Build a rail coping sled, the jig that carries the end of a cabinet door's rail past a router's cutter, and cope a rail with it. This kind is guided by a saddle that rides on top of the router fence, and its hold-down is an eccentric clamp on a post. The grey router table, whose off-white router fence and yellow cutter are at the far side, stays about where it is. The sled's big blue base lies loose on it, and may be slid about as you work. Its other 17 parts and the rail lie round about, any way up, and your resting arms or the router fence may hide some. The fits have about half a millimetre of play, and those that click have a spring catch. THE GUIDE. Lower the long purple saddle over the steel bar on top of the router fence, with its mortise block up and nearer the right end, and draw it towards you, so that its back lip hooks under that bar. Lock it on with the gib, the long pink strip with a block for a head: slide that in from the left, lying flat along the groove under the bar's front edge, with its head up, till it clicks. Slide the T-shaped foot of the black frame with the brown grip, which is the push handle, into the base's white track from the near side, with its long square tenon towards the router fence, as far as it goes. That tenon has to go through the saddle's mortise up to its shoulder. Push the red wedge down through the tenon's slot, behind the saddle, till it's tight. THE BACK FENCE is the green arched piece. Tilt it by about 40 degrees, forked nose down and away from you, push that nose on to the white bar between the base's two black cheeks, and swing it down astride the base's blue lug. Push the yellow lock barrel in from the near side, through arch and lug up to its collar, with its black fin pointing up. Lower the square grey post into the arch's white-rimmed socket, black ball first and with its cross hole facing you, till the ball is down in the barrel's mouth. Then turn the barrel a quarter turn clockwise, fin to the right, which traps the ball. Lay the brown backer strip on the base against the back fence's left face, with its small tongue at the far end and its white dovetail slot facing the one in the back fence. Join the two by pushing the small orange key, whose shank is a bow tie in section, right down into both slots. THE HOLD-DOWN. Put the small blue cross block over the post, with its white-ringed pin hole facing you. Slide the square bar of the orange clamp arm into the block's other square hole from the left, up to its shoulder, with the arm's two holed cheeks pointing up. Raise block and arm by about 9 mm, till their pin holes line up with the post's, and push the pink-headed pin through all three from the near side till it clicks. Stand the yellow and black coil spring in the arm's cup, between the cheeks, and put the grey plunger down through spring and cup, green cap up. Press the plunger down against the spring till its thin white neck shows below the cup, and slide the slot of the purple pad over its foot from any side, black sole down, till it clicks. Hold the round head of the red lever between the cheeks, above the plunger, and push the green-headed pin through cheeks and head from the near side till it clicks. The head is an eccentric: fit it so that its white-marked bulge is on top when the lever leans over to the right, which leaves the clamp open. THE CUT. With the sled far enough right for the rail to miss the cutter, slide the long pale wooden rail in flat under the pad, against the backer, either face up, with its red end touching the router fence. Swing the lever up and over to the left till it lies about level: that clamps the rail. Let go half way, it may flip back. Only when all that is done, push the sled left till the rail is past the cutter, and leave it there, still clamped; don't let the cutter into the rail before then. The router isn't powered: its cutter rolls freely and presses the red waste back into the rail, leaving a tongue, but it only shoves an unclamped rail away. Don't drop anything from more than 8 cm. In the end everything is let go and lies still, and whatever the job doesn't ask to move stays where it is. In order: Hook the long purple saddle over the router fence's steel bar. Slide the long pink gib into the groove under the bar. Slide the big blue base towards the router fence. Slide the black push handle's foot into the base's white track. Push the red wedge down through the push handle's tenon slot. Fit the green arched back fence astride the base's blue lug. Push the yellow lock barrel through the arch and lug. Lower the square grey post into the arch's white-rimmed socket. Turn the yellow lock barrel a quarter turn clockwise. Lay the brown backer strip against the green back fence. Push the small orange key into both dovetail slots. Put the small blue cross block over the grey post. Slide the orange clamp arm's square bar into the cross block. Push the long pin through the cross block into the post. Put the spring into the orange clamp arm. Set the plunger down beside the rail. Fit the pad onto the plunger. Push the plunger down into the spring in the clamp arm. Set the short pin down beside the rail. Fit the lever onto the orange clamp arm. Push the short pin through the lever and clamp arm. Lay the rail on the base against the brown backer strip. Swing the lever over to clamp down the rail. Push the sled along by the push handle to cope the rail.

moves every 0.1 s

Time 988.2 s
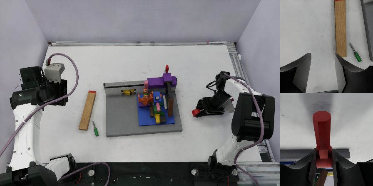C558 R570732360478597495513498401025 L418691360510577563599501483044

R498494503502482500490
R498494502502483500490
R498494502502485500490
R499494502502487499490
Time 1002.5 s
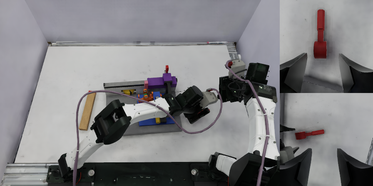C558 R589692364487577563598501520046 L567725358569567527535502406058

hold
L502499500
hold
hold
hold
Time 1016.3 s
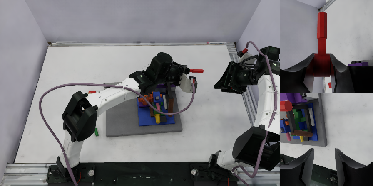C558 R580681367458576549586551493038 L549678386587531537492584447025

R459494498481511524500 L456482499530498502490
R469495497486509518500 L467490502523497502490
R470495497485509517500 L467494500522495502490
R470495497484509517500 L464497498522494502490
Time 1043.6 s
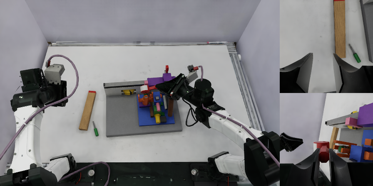C558 R519686372429516568538591518016 L418692360510576564599500484037

hold
R501500501
R501501501
R501502501
R500503500
R500504500
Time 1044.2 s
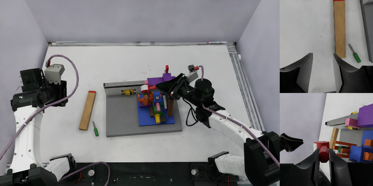C558 R520686373429516568538591518016 L418692360510576564599500484037

R500506500
R501507500500499501490
R501508499
R501507499
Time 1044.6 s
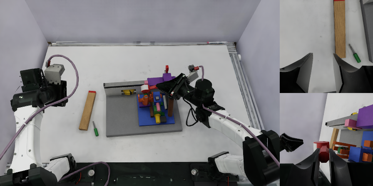C558 R520687373428515568537591519016 L418692360510576564599500484037

R500505498
R499504498
R500505499
R500505499
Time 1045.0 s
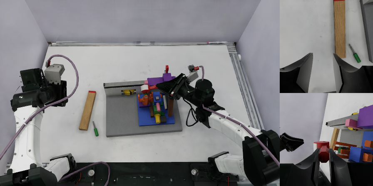C558 R520686373428514568537591520016 L418692360510576564599500484037

R500505499
R500506499
R500506499
R500506499
R500506499
R500506499
R500506499
R500504499
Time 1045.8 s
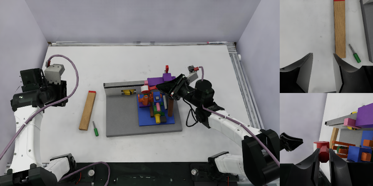C558 R520688373428515568537591519016 L418692360510576564599500484037

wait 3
R500502500499500500490
R500504500
R500505500
R500506500
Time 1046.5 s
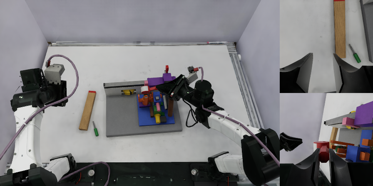C558 R520689373428516568537591518016 L418692360510576564599500484037

R500504499
R500502498
R500500496
R500499495
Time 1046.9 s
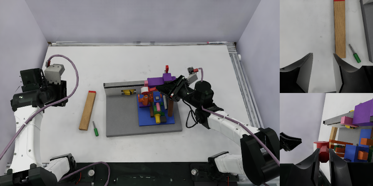C558 R520690372428516568537591518016 L418692360510576564599500484037

R500500494
R500499493
R500499494499500499490
R500499495
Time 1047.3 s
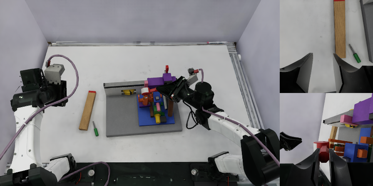C558 R520690372428516568536591517016 L418692360510576564599500484037

R500501497496501499490
R500502498494501498490
R500503500492501498490
R500503502490500498490
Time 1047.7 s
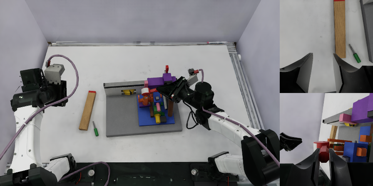C558 R520691372428518568536592514016 L418692360510576564599500484037

R499504504488500497490
R498505504487500497490
R498506505487500498490
R499507505488500498490
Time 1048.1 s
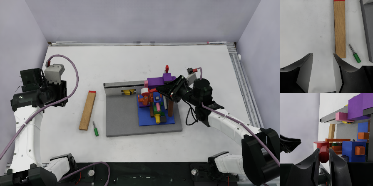C558 R520692373429525566538592505016 L418692360510576564599500484037

R499507505491499498490
R499506504494499499490
R499502503
R499500502
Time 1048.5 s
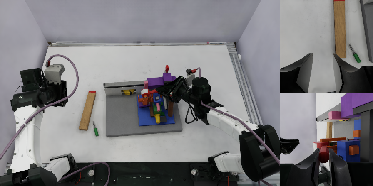C558 R520695373429529564538593500016 L418692360510576564599500484037

R499499502
R499499502
R499500502
R499500502
R499500502
R499499502
R499499502
R499499502
R499499502
R499499502
R500499502
R499499502
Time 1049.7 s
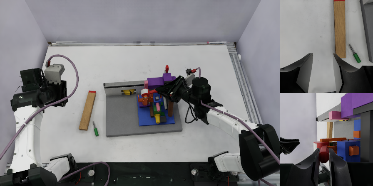C558 R520695373429529564538593500016 L418692360510576564599500484037

R500499501
R500499501
hold
R500499501
R500498501
R500499501
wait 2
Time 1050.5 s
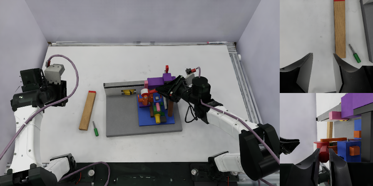C558 R520695373429530563538593499016 L418692360510576564599500484037

hold
L507506498497498499500
L515512495494496498500
L525520490490493496510
L533528485487490495510
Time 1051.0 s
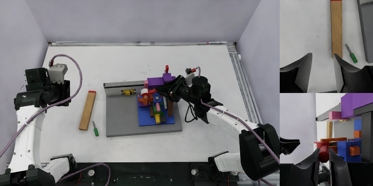C558 R520695373429530563538592499016 L422693360510577563599499485043

L527530483487489496508
L525533479486486497500
L524534476486484499500
L522532476486484499500
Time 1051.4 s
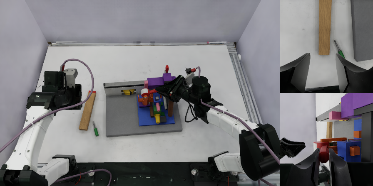C558 R520695373429530563538592499016 L432700356508583555600495493047

L523534472487483501500
L521534470488481503500
L514531471489482504500
L514531469491481506500
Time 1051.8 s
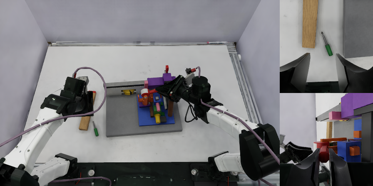C558 R520695373429530563538592499016 L442707350504587549600495502047

L511531468493479508500
L509533465496479510500
L507533464499479511500
L499528469503479511500
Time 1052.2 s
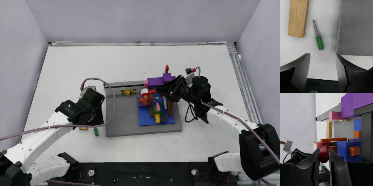C558 R520695373429530563538592499016 L450714342494588547599499514047

L495524474507480511500
L492520478509482510500
L489517481511483510500
L487514485512485509500
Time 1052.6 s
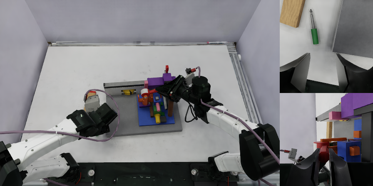C558 R520695373429530563538592499016 L454719336486584553597501525047

L485512487513487509500
L484510490513489508500
L483508491512491508500
L482506494511492507500
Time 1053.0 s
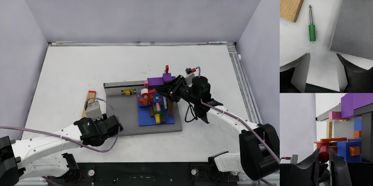C558 R520695373429530563538592499016 L456721333482578560595497531047

L482505495511494507500
L481507497509495508500
L480508498507496509500
L479510501505496509500
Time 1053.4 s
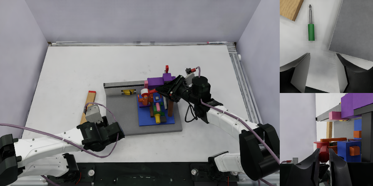C558 R520695373429530563538592499016 L456722332481574564594495534047

L480511502504498508500
L481510502504499508500
L483508503504499507500
L483506504504499507500
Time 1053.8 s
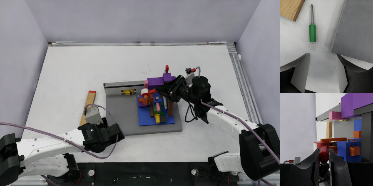C558 R520695373429530563538592499016 L455725333480573565594495535047

L483505503503499508500
L483504501503499508500
L483503500502500509500
L482503500502500509500
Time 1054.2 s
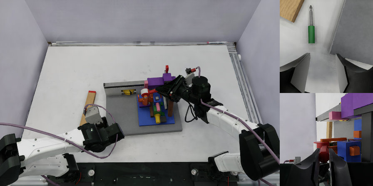C558 R520695373429530563538592499016 L455725333480573565593494535047

L482503500502500509500
L482503500502500509500
L482503500502499509500
L482503500502499509500
L482503500502499509500
L482503500502499509500
L482503500502499509500
L482503500502499509500
L482503500502499508500
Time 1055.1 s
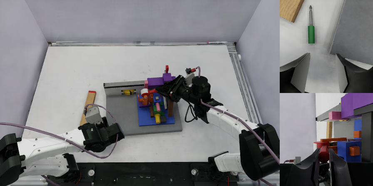C558 R520695373429530563538592499016 L455725333480573565594494535047

L482502500502499508500
L482502500502499508500
L482502499502499508500
L482502499502500508500
L482502499502500508500
L482502499502500508500
L482503499502499508500
L482502499502499508500
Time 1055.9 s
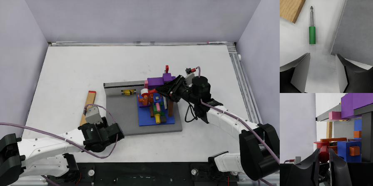C558 R520695373429530563538592499016 L455726333479573566594495535047

L484502499502499508500
L486501499502500507500
L486501499502500507500
L487501499501500507500
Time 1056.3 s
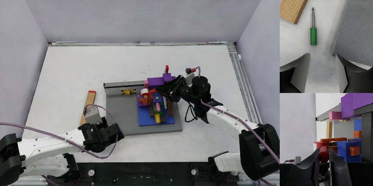C558 R520695373429530563538592499016 L454726334479572566594496535047

L486501499501500507500
L484501499500500507500
L484500500500500507500
L484500500500500507500
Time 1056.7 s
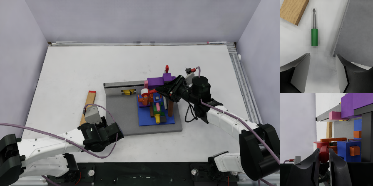C558 R520695373429530563538592499016 L453725334478572566594496535047

L486501499500500507500
L487501498500501506500
L488501498500500506500
L488501498500500506500
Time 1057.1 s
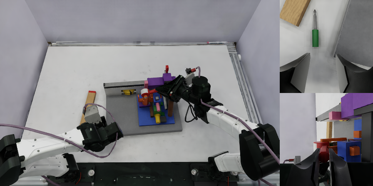C558 R520695373429530563538592499016 L453725334478572566594497535047

L488502498500500506500
L488502498500500506500
L488502498500500506500
L488502498500500506500
L488502498500500506500
L488502498500500505500
L489501498501499505500
L489501498501499505500
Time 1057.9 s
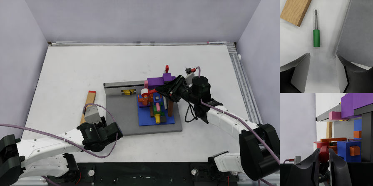C558 R520695373429530563538592499016 L453726334477572566594498534047

L490500498501499505500
L490501498500499505500
L490501498500500505500
L491501498500500504500
L491501498500500504500
L491501498500499504500
L491501498500499504500
L491501498500499504500
L491501498500500504500
L491501498500500504500
L491501498501500504500
L492500498501499504500
L492500498501499504500
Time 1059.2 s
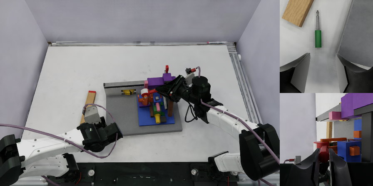C558 R520695373429530563538592499016 L452726334476571566594499534047

L493500499500500503500
L494500499
L495500499
L495500499
L493507501500499502488
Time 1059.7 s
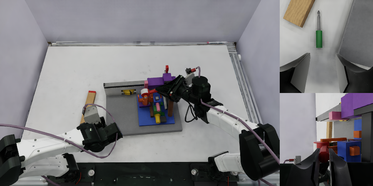C558 R520695373429530563538592499016 L451726334476571566594500535046

L491513503500499502488
L490519505500499502491
L493520507
L498514506
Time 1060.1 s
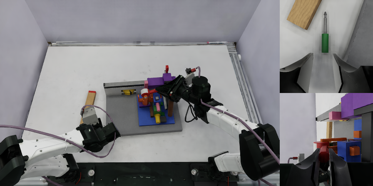C558 R520695373429530563538592499016 L448731335473571565593502537036

L500512506
L501511506
L500510505
L500511504
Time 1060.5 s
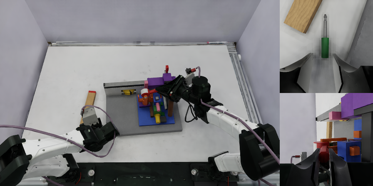C558 R520695373429530563538592499016 L447733336473570566593502537036

L501510504
L501510503
L501511503
L501511503
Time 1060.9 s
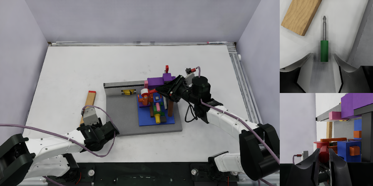C558 R520695373429530563538592499016 L447735338473570566593502536036

L501510502
L501509502
L503507501
L502506500
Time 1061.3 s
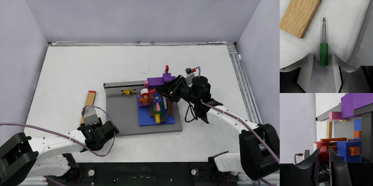C558 R520695373429530563538592499016 L447737339473570566593502536036

L502505498
L501504498
L501504498
L501504498
L501504497
L501504497
L501504497
L501504497
L501504497
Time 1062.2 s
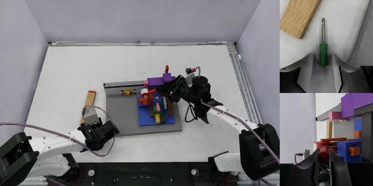C558 R520695373429530563538592499016 L447737339473570566593502536036

L501504497
L501503498
L501503498
L501503498
L501503498
L501503498
L501503498
L501503498
L501503498
L501503498
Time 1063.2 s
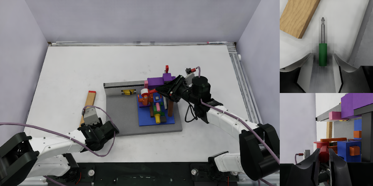C558 R520695373429530563538592499016 L447737339474570566593501536036

L500503498
L500502498
L500503498
L500503498
L500503498
L500503498498500500464
L500503498498500500464
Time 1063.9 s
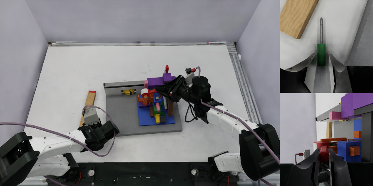C558 R520695373429530563538592499016 L448737339474570567593500536018

L498503497498500501477
L498503496498500501488
L498502497498500501488
L497502496498500501488
L497502496
L498502497
L497503496
L497502497
L497502497
L497502496
L497503496
L497503496
L497502497
L498502497
L498502497
L497495497
L497488497
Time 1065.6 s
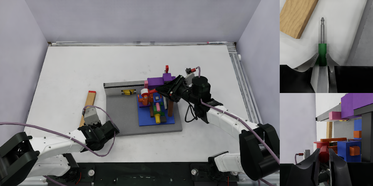C558 R520695373429530563538592499016 L447737339474570567593500536013

L498477497
L500467498
L516459504503502495490
L529458506505503490490
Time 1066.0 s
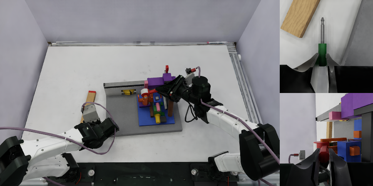C558 R520695373429530563538592499016 L449730339476571567594499535013

L543458505507505485490
L554457505508505481490
L560455506508505477490
L562455506508504475490
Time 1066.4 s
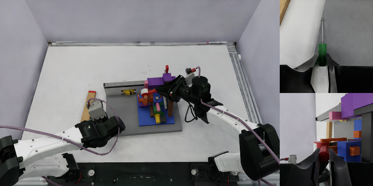C558 R520695373429530563538592499016 L464719341493569572594481527013

L558461505507504476490
L556464505507504476490
L547469505506503479490
L548467505506503479490
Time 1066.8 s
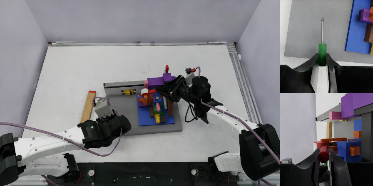C558 R520695373429530563538592499016 L477713341507566575591465522013

L552465504505503478490
L544469503505503481490
L544469502504503480490
L543469502504503479490
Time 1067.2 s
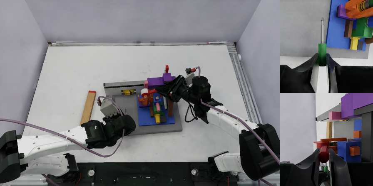C558 R520695373429530563538592499016 L487709341518562576587453518013

L546468501504504479490
L548467500504504478490
L546467500504504479490
L543467500504504479490
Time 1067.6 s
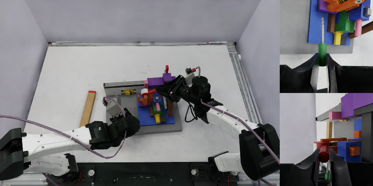C558 R520695373429530563538592499016 L496707340528558576581443514013

L533470501503503483490
L530471501503502484490
L528472500503502485490
L526474500503502486490
